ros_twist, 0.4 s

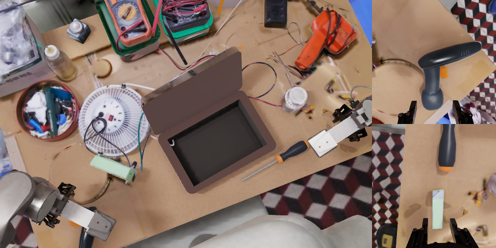R 165 -431 50, 0 0 -100, 99 11 0, 36. L 266 257 93, -7 9 -99, -64 76 11, 60. Camera 139 5 1097, 18 -8 -98, -41 -91 0

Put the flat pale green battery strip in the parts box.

right_twist: {linear: {x: -0.001, y: -0.002, z: -0.001}, angular: {x: 0.00, y: 0.00, z: 0.00}}
right_gripper: {position: 0.038}
left_twist: {linear: {x: -0.002, y: -0.002, z: -0.041}, angular: {x: -0.01, y: 0.00, z: 0.00}}
left_gripper: {position: 0.060}
